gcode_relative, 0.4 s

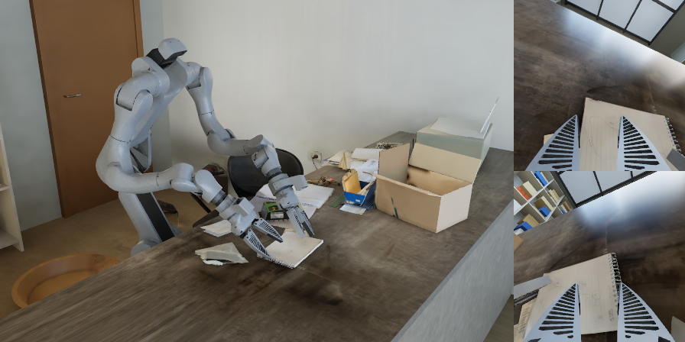R 529 -262 38, 76 8 -65, -26 -88 -41, 69. L 607 -114 34, 61 -37 -70, -16 -92 35, 70. Camera 987 -1664 856, -33 88 -34, 94 35 0

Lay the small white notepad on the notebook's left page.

T1 G91 G1 X-0.3 Y-0.4 Z-0.3 A0.0 B0.0 C0.0 S70.1
T2 G91 G1 X0.1 Y0.4 Z-0.1 A0.0 B0.0 C0.0 S70.1
